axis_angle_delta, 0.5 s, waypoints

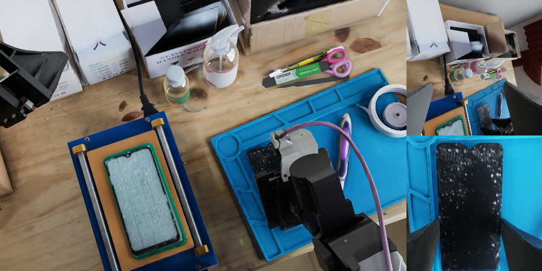R 215 -218 26, 65 1 -76, 0 -100 -1, 72. L 448 74 295, 73 -59 -35, -23 -69 69, 87. Camera 94 -15 952, 27 -11 -96, -38 -93 0

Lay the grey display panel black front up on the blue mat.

right position: -0.6 0.1 -0.6; rotation: -0.54 0.52 0.66 1.7; gripper: 8.7
left position: 0.0 0.0 0.0; rotation: 0.89 -0.42 0.14 0.3; gripper: 8.7
